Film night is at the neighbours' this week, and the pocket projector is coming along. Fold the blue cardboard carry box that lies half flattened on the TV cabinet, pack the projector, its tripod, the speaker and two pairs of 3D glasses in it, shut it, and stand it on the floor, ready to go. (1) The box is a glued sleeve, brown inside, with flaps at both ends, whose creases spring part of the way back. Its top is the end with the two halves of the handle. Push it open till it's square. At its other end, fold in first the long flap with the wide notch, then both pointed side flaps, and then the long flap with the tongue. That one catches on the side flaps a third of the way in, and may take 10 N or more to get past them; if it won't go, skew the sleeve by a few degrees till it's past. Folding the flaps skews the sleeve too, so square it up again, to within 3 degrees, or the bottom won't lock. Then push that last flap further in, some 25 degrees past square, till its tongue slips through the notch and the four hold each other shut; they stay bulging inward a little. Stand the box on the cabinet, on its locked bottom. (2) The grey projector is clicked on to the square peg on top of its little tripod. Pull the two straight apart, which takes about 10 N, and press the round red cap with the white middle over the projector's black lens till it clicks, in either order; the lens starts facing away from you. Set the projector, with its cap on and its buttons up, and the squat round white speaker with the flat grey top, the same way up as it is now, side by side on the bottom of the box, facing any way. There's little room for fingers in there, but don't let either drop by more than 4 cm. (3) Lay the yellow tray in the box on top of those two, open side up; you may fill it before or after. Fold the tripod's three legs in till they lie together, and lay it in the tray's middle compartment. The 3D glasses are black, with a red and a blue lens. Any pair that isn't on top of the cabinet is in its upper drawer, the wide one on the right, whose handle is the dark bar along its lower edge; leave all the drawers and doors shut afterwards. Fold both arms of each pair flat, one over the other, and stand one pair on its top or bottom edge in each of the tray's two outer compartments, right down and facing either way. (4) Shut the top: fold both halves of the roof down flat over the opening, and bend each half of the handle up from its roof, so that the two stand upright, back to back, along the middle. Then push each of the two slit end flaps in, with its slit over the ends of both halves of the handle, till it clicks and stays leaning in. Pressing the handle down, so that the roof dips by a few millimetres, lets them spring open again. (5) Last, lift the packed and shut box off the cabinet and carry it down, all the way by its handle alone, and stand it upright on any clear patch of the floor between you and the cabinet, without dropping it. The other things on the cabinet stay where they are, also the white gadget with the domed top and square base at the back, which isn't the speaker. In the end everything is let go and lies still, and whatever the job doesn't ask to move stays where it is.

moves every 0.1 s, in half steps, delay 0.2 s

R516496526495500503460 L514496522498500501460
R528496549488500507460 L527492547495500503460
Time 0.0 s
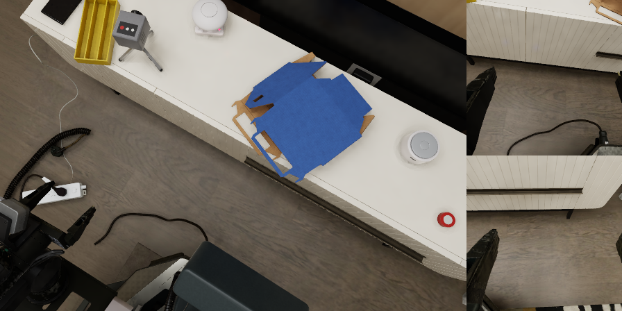C580 R568673175550548572583497444102 L422667260545543578589487456101

R533502564481498514460 L534496559491500505460
R520514544481498514460 L524502539491500505460
R517512551489494509460 L522500540497500502460
R526506557498494501460 L527492552503498498460
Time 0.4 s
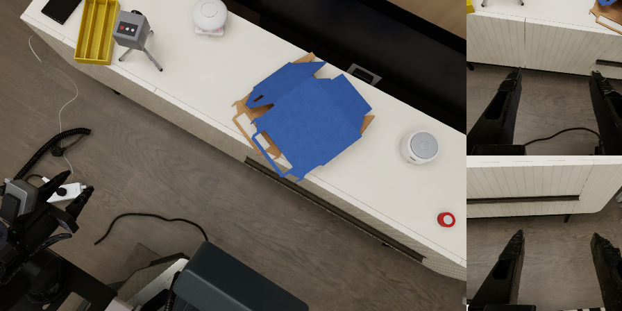C580 R573669183551550570582497442050 L427665268545544577589487455049

R539504563501498497474 L535494561502500496475
R540514531493510497491 L522504540499500498492
R524520539492502502500 L519504542
R519512558498494504500 L528498549498500501500
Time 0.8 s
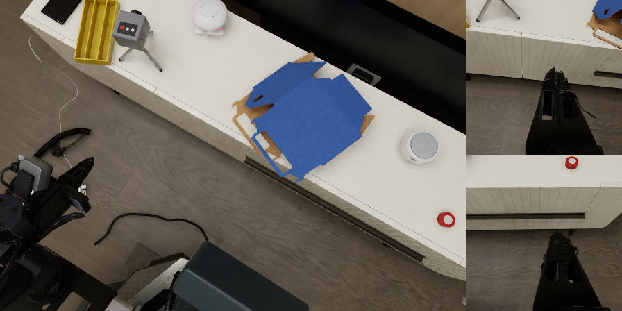C580 R579667194551547572583497444000 L433662278546542578588487455000

R528504572501496502500 L538498559
R518514548 L527494544
R499526552493494504500 L533504538500508500500
R489534563494490506500 L542512542499512503500
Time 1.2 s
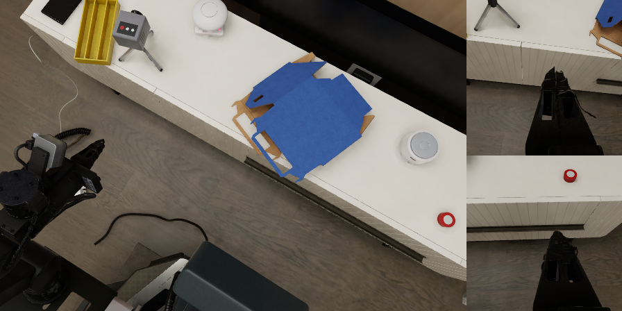C580 R584666204551546573583497444000 L437662287546543578589487455000

R481538580494486509500 L548522551498512504500
R485536552493490507500 L533514534497508502500
R478540549491490505500 L534520524498512501500
R472542554493490504500 L544530522499520503500
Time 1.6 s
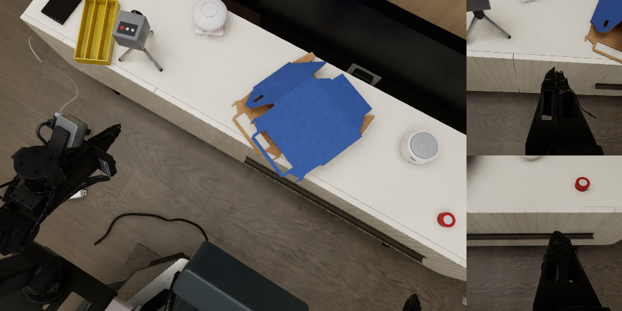C580 R584669215548547574585498447000 L444664294550544575585489449000

R466548568493486507500 L551546525496524505500
R472542550491488505500 L535536518495516503500
R474542549493488504500 L536530520498514501500
R471544556495488503500 L544534522501520502500
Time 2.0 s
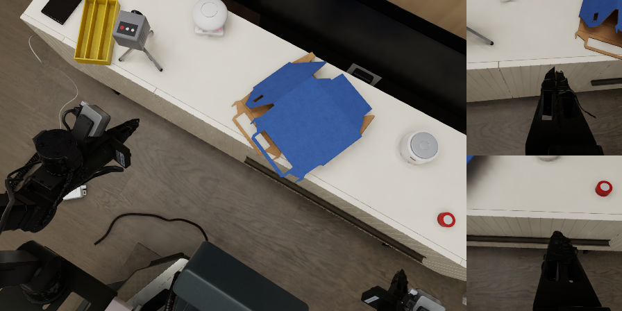C580 R581674225543549575587499451000 L452670298558546567578490439000

R468550567495486503500 L552546527497524502500
R474544546493490504500 L537536517497514502500
R474544546495490503500 L536530520500514500500
R471544556497488502500 L546534521500520500500
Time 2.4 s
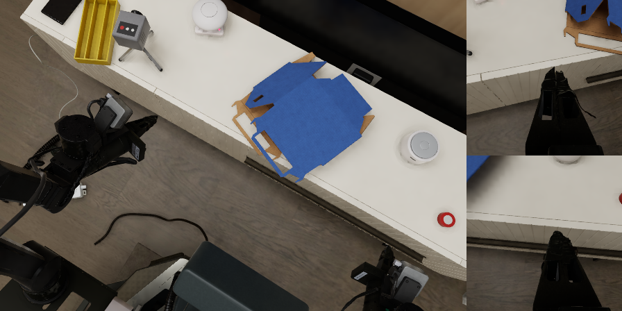C580 R578679236538550578590499456000 L460677302566547559570490429000

R465550566497486502500 L552546527498524501500
R471546544495490503500 L538536519498516501500
R473544545497490502500 L538534519500516500500
R471544553498488501500 L545538519502520499500
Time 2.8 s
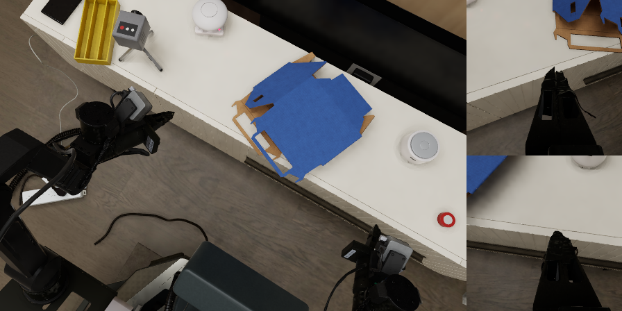C580 R574684246534550580592500461000 L467683306573547550560491421000

R467548565500486500500 L552546524502522499500
R471546544496490500500 L537536517500516500500
R471548544497490502500 L538532516502516499500
R470546554500488500500 L545536519503520501500
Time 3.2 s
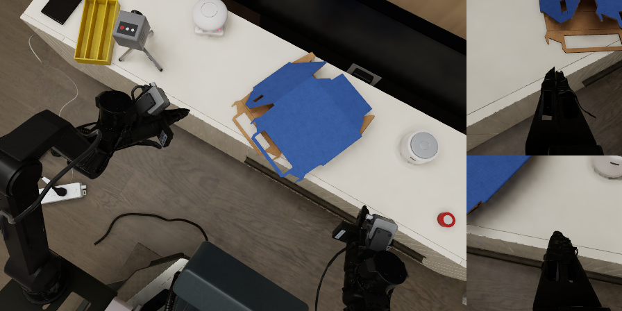C580 R571689256530548582594500466000 L475690309579546541549492413000

R467550565502486499500 L552546524503524501500
R471544544498490501500 L538536516500516500500
R471546541498490501500 L537534517502514499500
R469546552502488499500 L547538518503520498500
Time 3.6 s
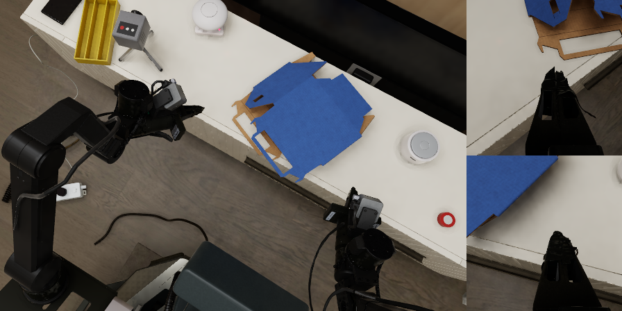C580 R567694267525546585596500471000 L483697313583546531537495407000

R468546559503488498500 L549542522503522498500
R470546542499490498500 L537536515502516499500
R478534518496494500500 L533528515503512498500
R486520504 L531524512503512498500
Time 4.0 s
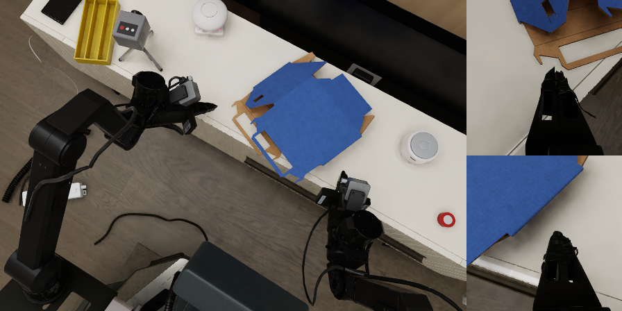C580 R564699276522543588597500476000 L489702316587544522526497404000

R490512499 L528522511502512499500
R492510498 L523520507500510500500
R491510496 L520514506502508499500
R491512496 L519512505502506499500
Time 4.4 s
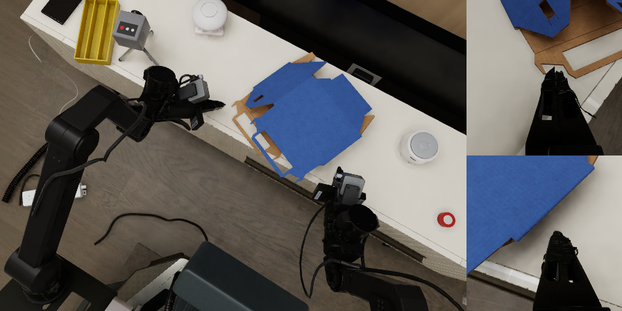C580 R563701278521543588597499477000 L495707318589543516518499402000

R492510498 L517514504500506500500
R494506499 L515512502500506500500
R497504499 L514512503502506499500
R499500498 L514510503
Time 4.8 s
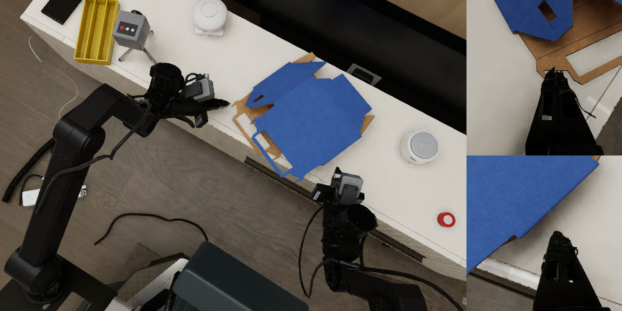C580 R562702278520544588598500478000 L497709320589543513514501401000

L510508501
L506504499
L503502498
L503502498
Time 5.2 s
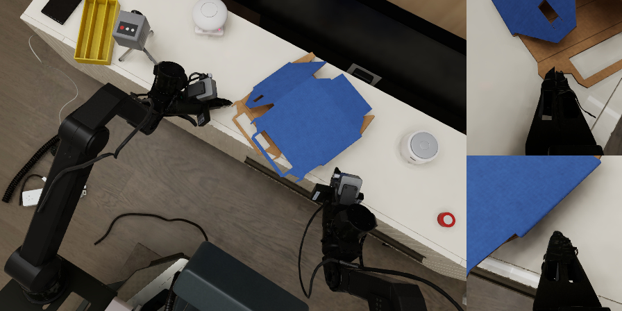C580 R562703278520544588598500478000 L499711320590542511512502401000

L503502498
hold
hold
hold
hold
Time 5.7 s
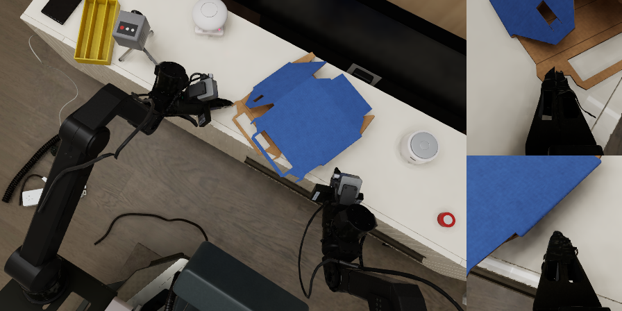C580 R562703278519544587598500478000 L499711320590542511511501401000

R502504508 L512512500
R503510517 L522526501498502501500
R505512523 L525534499
R505518523 L521534499
R506518522 L512528500
R506518522 L504528500
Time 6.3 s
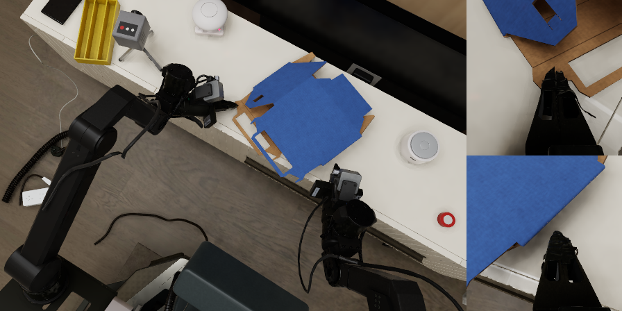C580 R562703281519544588598500479000 L503715320590543509510501401000

R508518521 L498526497
R508518521 L494526494
R500496523 L491526494495500503500
R491474524 L491526494495500503500
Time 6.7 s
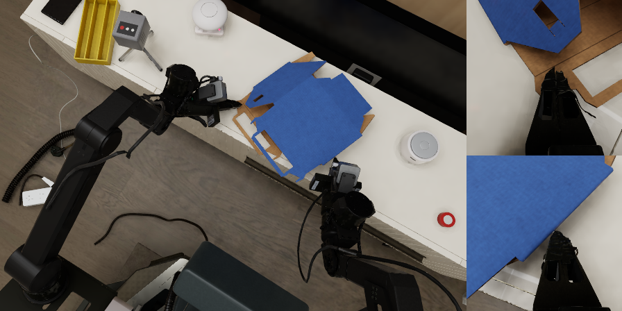C580 R562706285519544588598500479000 L505715321591540510509503400000

R486458530 L491526494493498504500
R477448535 L491526494494498506500
R472446543507498500500 L491524494494498506500
R469452545507498500500 L491524494494500506500
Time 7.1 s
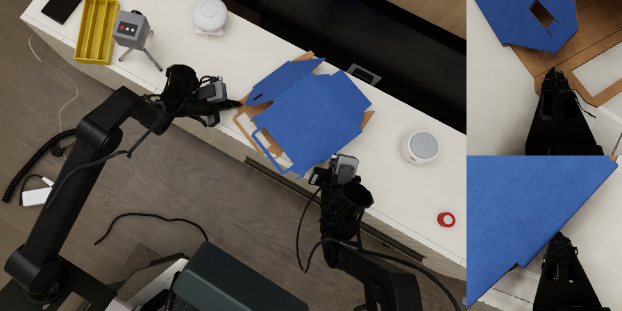C580 R561705288520547586598499478000 L505715321591539510509503400000

R471462544 L493522493496500505500
R472474538 L493522493496500505500
R475484532 L493522493493498504500
R478492525 L493522493493500504500
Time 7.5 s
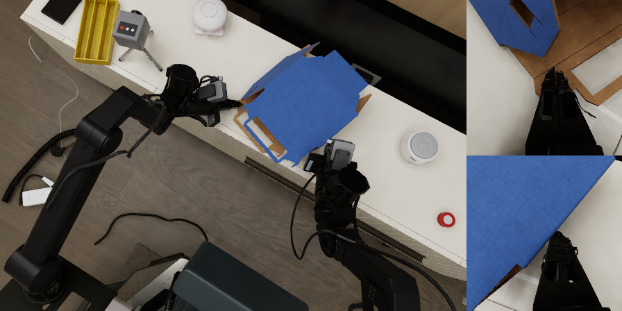C580 R557697295520545587598499478000 L505715321591539510509503400000

R480496521 L493520493495500503500
R483498518 L493520493495500503500
R484498517 L493520493496500505500
R484498517 L493520493496500505500
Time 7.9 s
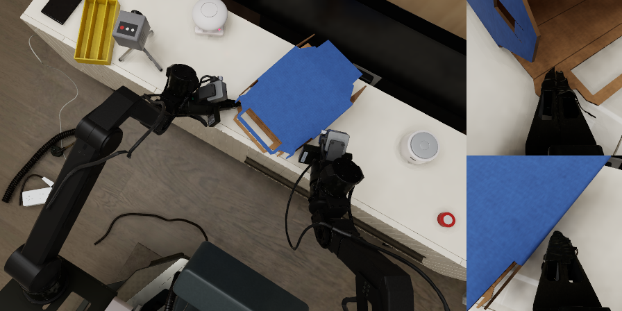C580 R555696299520544587598499478000 L505715321591539510509503400000

R482498516 L493520493495500503500
R485498514 L493520493493498504500
R489498509 L493520493493498504500
R493500504 L493520493495500503500
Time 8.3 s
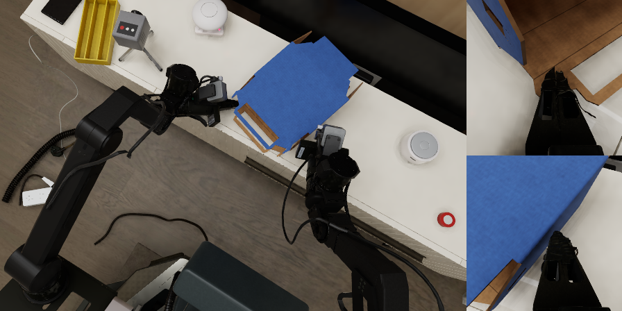C580 R553695302520544587598499478000 L505715321591539510509504400000

R495500503 L493520493496500505500
R495500503 L493520493496500505500
R497500502 L493520493495500503500
L493520493493498504500
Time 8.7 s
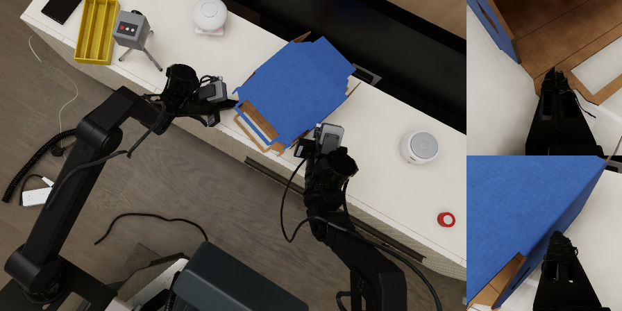C580 R552695303520544588598499479000 L505715321591539510509503400000

L493520493493498504500
L493520493496500505500
L493520493496500505500
L493520493496500505500
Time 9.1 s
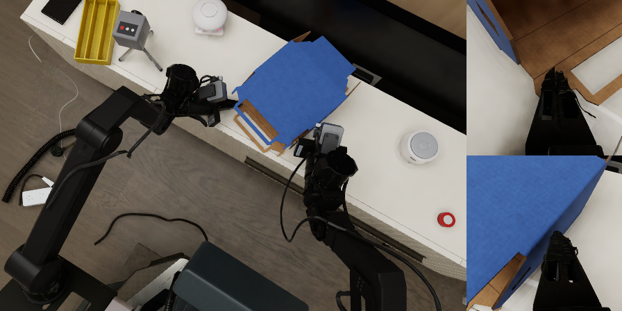C580 R552695303519544588598499479000 L505715321591539510509503400000

L493520493493498504500
L493520493493498504500
L493520493495500503500
L493520493496500505500
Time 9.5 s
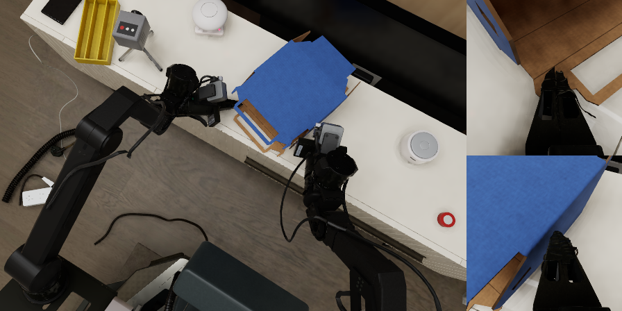C580 R552695303519544588598499479000 L505715321591539510509503400000

L493520493496500505500
R512498474 L489502490495500503535
R524498448 L485484491493498504535
R539494438497492499500 L458476486495500503526
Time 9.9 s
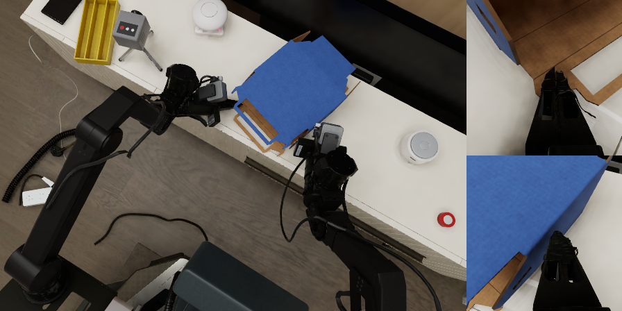C580 R551695303519544588598500479000 L505715321591540510509504400004

R551482445501482497500 L437468489498500501507
R553478460502486496500 L437466501
R557478463503482498500 L459456483507488496500
R551484461502472499500 L483444461509478492500
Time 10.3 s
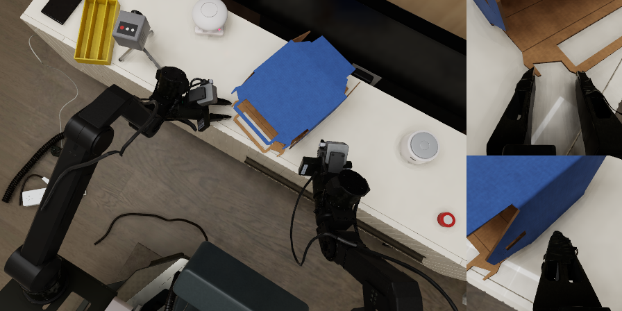C580 R553696293508545589600501491000 L497716317590544508509498400034

R556486461501476497500 L522446444508478490500
R557486467502482496500 L555448445512480488500
R548488471502482496500 L572448449513482487500
R537494480501490497500 L549450470510492487500
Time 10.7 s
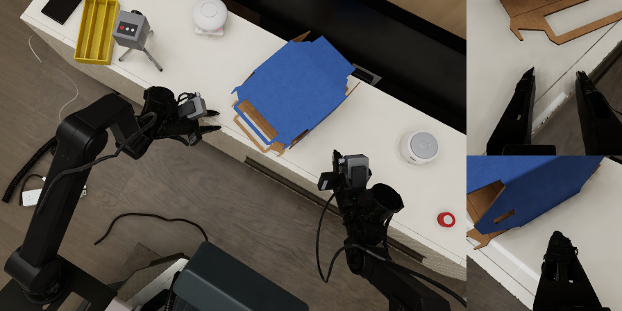C580 R558694288492543590600501509000 L491716311586547520524497403034

R536494478499490498500 L550452471509490488500
R534492475501484497500 L555456475509480488500
R542490472501482497500 L576452451509482485500
R538492481501492497500 L554456469508492486500
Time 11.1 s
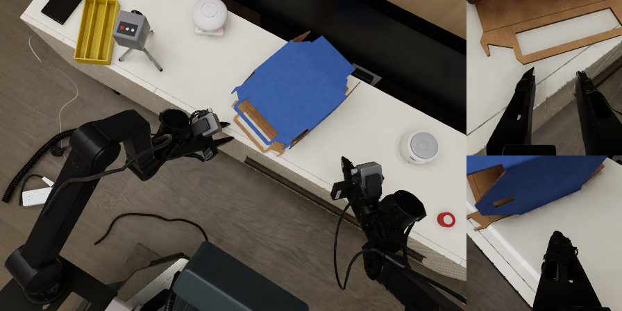C580 R562693283478542588597501524000 L500714302582546534539500408034

R536492482501490497500 L552454473508490486500
R533492477501482497500 L556452477509480485500
R540490473501480497500 L577450453508480483500
R539492483501492497500 L558452472507490484500
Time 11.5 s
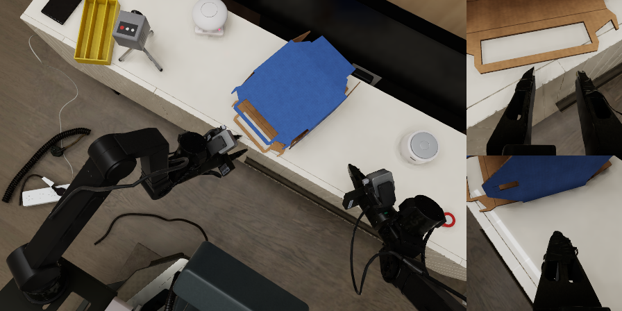C580 R566693279466542584593501537000 L508714295577545544549501413034

R537492484501492497500 L556448477507488481500
R531492478502484499500 L558448481508478483500
R535494476501484497500 L573446462507480481500
R534498484501490497500 L559450471506488482500
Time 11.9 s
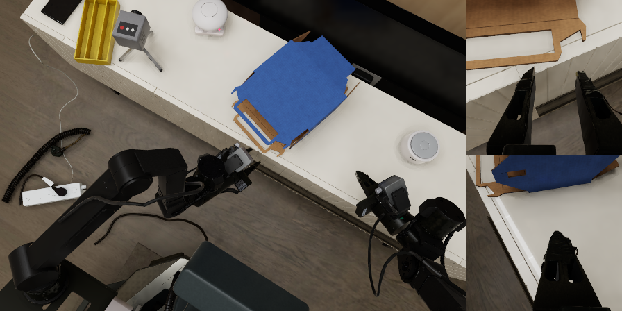C580 R569692275458541581589500546000 L514714288572545552557502418034

R534500479499486498500 L536452497504494483500
R535502474499480498500 L521452515504496483500
R540502473497484499500 L517452520504496483500
R531504486497494499500 L515452521504498483500
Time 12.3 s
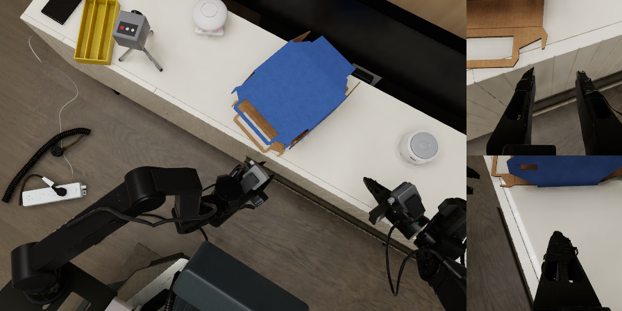C580 R572690271447540575581499558000 L523714280569543558564503423034

R526504489499494498500 L514454519505498485500
R521502485499490498500 L514454519505496485500
R524504485497492499500 L510462517504496488500
R525504487497494499500 L506474510502498492500
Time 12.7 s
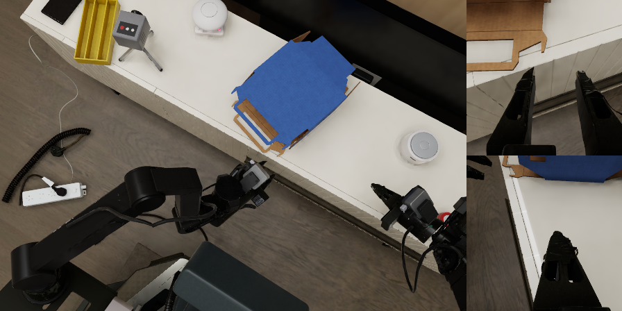C580 R576689267438540568574498568000 L523712280569541559564502423034

R522504486499492498500 L503488505
R520504487499492498500 L501496502
R519506488497496499500
R515506493
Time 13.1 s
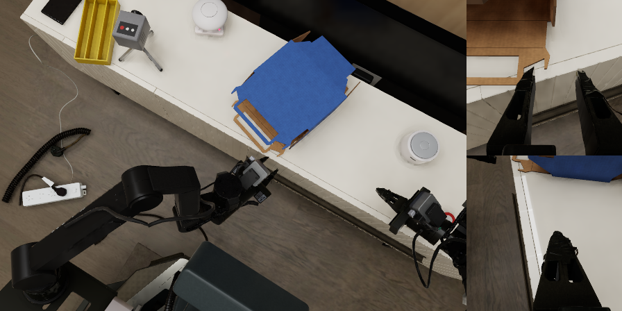C580 R578689265434540564569498572000 L524708282570538560565500424034

R511506495
R508504498
R508502498
R508502498
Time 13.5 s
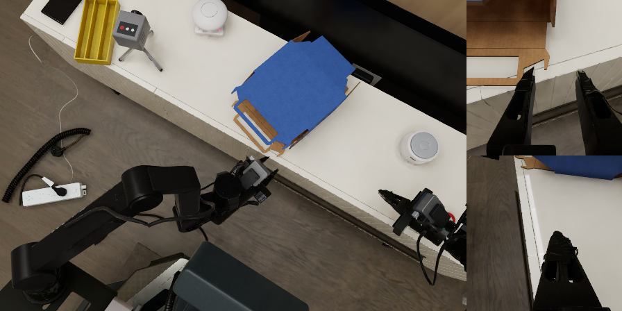C580 R580689264432540562567499574000 L524708282570538560565500424034

R506502499
R504500500
hold
hold
hold
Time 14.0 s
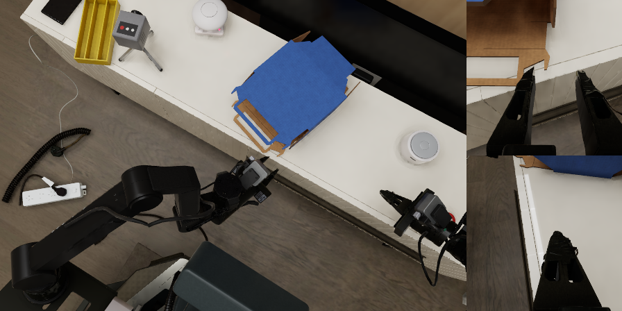C580 R580689264433540562568499574000 L524708282570538560565500424034

hold
L517502516502500499500
L534504528503500498500
L543504539505500497500
L543510535
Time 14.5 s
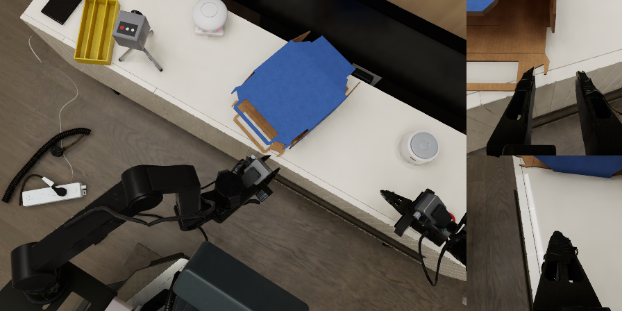C580 R581689264433540562568499574000 L525708283571537560565499424034

L525510522
L523506519
L523506519
L523506519
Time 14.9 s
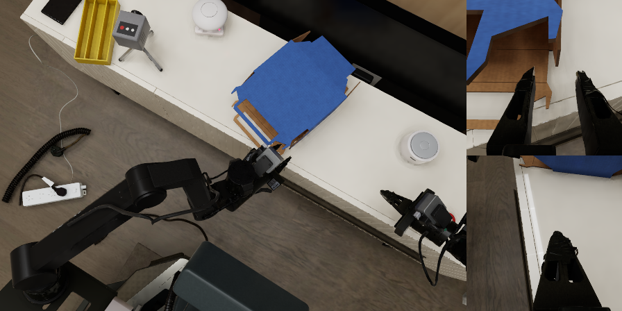C580 R581689264433541562568499574000 L533708290571534561565499424034

L515506512
L511506507
L511508507
L512508509
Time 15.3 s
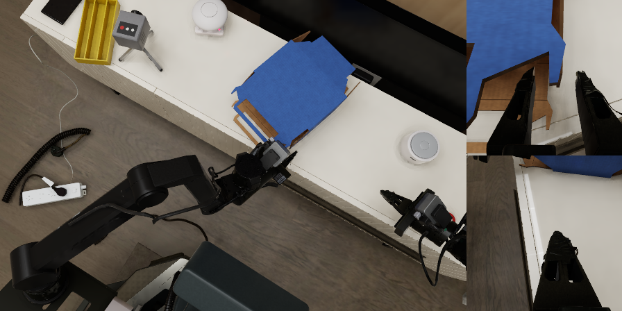C580 R581689264433541562568499574000 L536707293571534562566499424034

L512506509
L512508509
L512508509
L508508505
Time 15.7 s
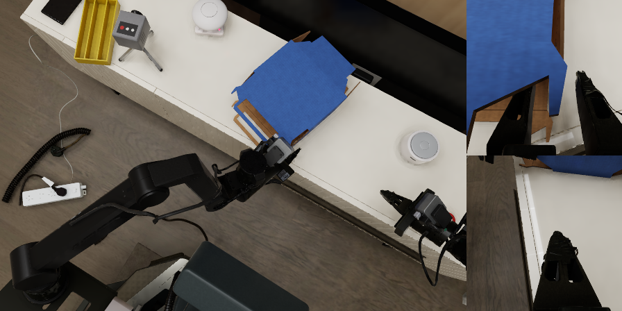C580 R581689264433541562568499574000 L538707295571534561565500424034

L504508500500500500466
L502508496500500500466
L500508496498500501479
L501506497
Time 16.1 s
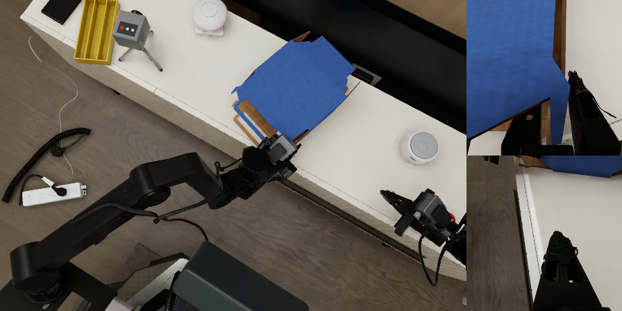C580 R581689264433541562568499574000 L540708296571534561565500424012

L501506497
L501504497
L501504497
L501504497
L499504498
L499504498
L499504498
L499504498
L499504498
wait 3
L490494492501504502498
L482484483
L474484481501520502498
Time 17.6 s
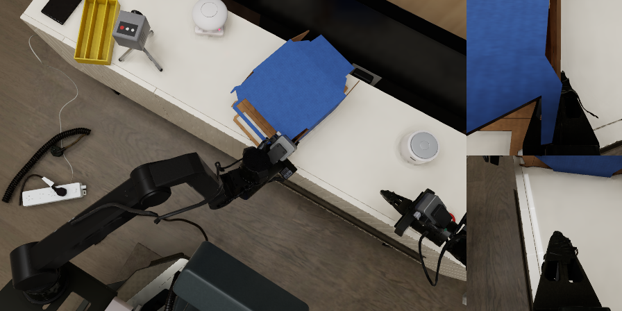C580 R581689264433541562568499574000 L540708296571534561565499424002

L474484481502534499498
L469488491502538499498
L465488500503536501498
L466488498504536500498
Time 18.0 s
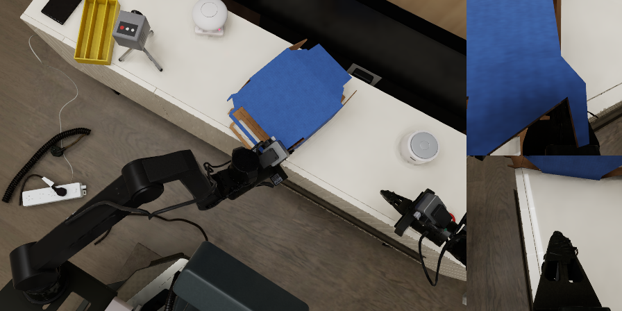C580 R581689264433541562568499574000 L536707291581535548552499414002

L468488494503536498498
L469488496502536499498
L468488498502536499498
L468488498503536498498
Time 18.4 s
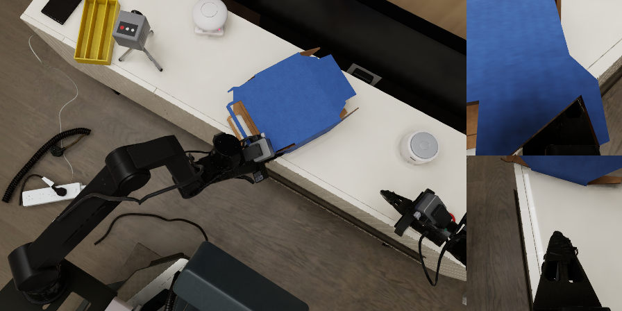C580 R581689264433541562568499574000 L531707288590535525527500404002

L469488500503536498498
L471486499503536498498
L472488501502536499498
L473488502503536498498
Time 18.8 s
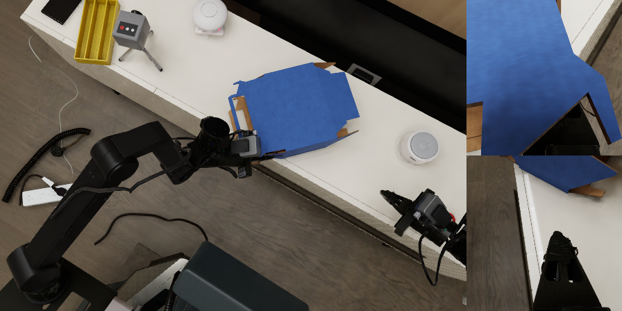C580 R581689264433541562568499574000 L525707285594535500500500400002

L474488504503536498498
L474488504503536498498
L474488504502536499498
L474488504501536497498
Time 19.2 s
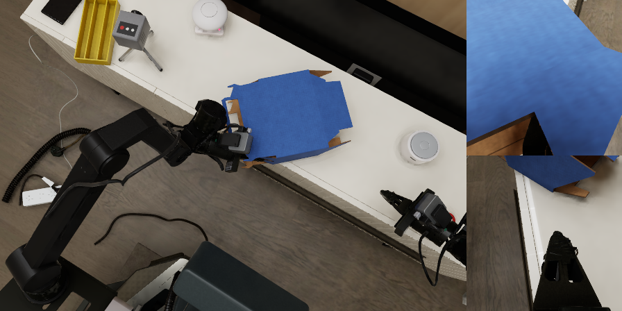C580 R581689264433541562568499574000 L519708283590535475473500404002

L477488505501536497498
L476490507502536496498
L477488509501532497498
L486488511501520497498
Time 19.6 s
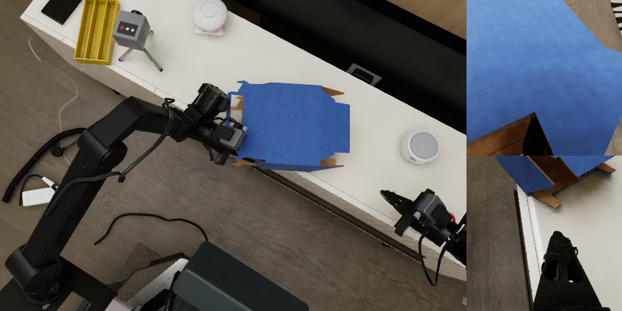C580 R581689264433541562568499574000 L514708282582535454451500413002

L490490513499508498498
L491490512
L488490515502502496498
L487492513
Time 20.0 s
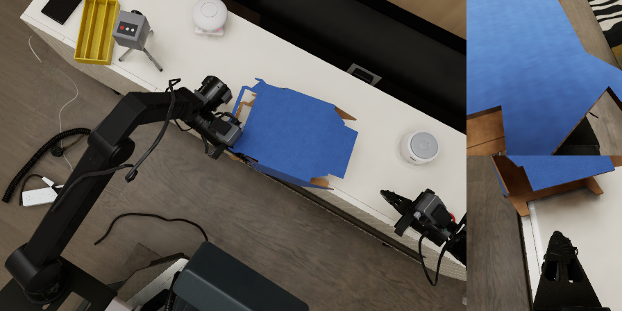C580 R581689264433541562568499574000 L509707282573535441438500422002

L490492513
L490490513
L495490510
L498490508
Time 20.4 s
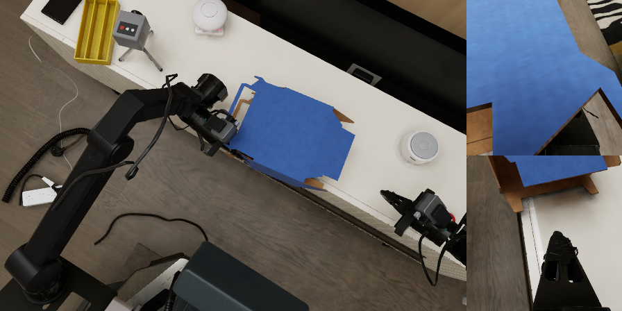C580 R581689264433541562568499574000 L507707283573535441437500423002

L501492506
L501492506
L501492506
L501492506
L503492505
L503492505
L502494503
L501496502
